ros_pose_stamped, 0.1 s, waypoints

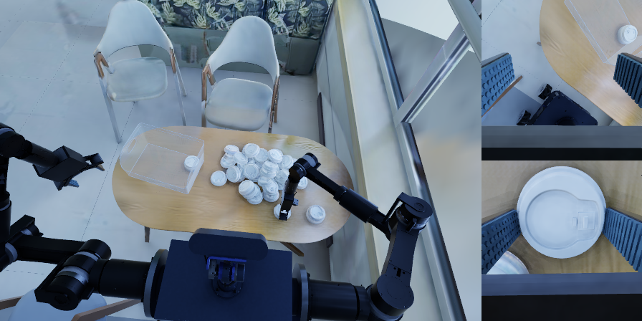R 433 -198 13, 0 0 -100, -100 9 0, 73. L 308 497 426, 31 -1 -95, 61 -76 21, 84. Camera -133 -24 1296, 54 3 -84, 9 -100 3
right_pose: {position: {x: 0.4332, y: -0.1982, z: 0.0132}, orientation: {x: 0.675, y: -0.738, z: -0.002, w: 0.001}}
right_gripper: {position: 0.0731}
left_pose: {position: {x: 0.3077, y: 0.4965, z: 0.4264}, orientation: {x: 0.927, y: 0.341, z: 0.148, w: 0.058}}
left_gripper: {position: 0.0844}

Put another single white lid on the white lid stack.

right_pose: {position: {x: 0.4342, y: -0.2002, z: 0.0328}, orientation: {x: 0.677, y: -0.736, z: -0.003, w: 0.005}}
right_gripper: {position: 0.0690}
